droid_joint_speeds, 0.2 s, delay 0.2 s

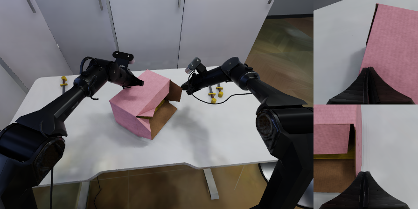R joints -2 113 -91 48 53 -76, 492 -165 127, 44 55 -71, 78 -63 -1, 0. L joints -24 114 -105 -4 43 1, 504 55 158, 60 -27 -76, -41 -91 -1, 0. Camera -15 -10 607, 65 -5 -76, -7 -100 0

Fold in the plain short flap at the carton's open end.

[0.25, -0.12, 0.20, 0.00, -0.23, 0.12, 1.00, 0.00, 0.00, 0.00, 0.00, 0.00, 0.00, 1.00]
